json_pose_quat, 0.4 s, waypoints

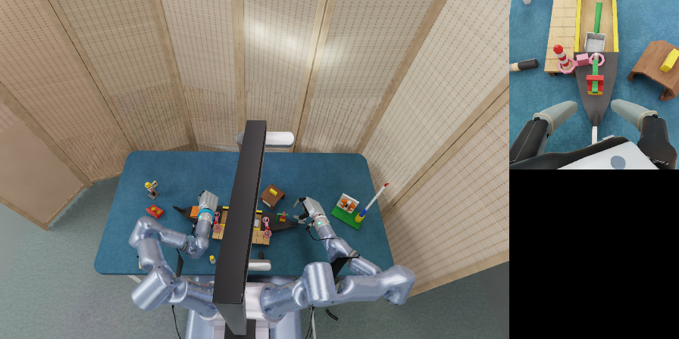R 378 -223 178, 4 66 -75, 100 -8 -3, 35, tips 3 70 132, 5 128 139, -7 87 84, -25 86 81, -44 91 80. L 429 188 92, 15 32 -94, 96 -26 7, 15, tips -1 74 134, 1 114 141, 11 83 87, 29 83 82, 48 89 80. Camera -164 -31 1333, 55 0 -83, 2 -100 2
{"right": {"position": [0.378, -0.223, 0.178], "rotation": [0.245, -0.693, -0.630, -0.250], "gripper": 0.035, "thumb": [0.003, 0.070, 0.132], "index": [0.005, 0.128, 0.139], "middle": [-0.007, 0.087, 0.084], "ring": [-0.025, 0.086, 0.081], "little": [-0.044, 0.091, 0.080]}, "left": {"position": [0.429, 0.188, 0.092], "rotation": [0.080, -0.778, -0.602, -0.161], "gripper": 0.015, "thumb": [-0.001, 0.074, 0.134], "index": [0.001, 0.114, 0.141], "middle": [0.011, 0.083, 0.087], "ring": [0.029, 0.083, 0.082], "little": [0.048, 0.089, 0.080]}}

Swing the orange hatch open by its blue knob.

{"right": {"gripper": 0.040, "thumb": [0.003, 0.071, 0.132]}, "left": {"position": [0.431, 0.204, 0.114], "rotation": [-0.020, -0.785, -0.616, -0.061], "gripper": 0.000}}
